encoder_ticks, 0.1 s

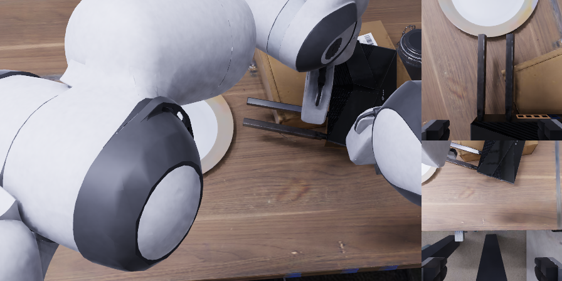R joints -1 -39 1 -159 0 121 46, 328 -252 307, 2 -1 -100, -2 -100 1, 78. L joints -21 38 -21 -89 14 124 -74, 551 -183 179, -2 -1 -100, 96 -28 -1, 78. Camera 20 40 879, 54 -5 -84, -9 -100 0
2037,1600,2057,234,2045,3424,2572,78,1809,2482,1806,1037,2209,3461,1202,78

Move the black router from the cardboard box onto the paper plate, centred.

2037,1600,2057,234,2045,3424,2572,78,1797,2498,1818,1049,2224,3463,1188,78
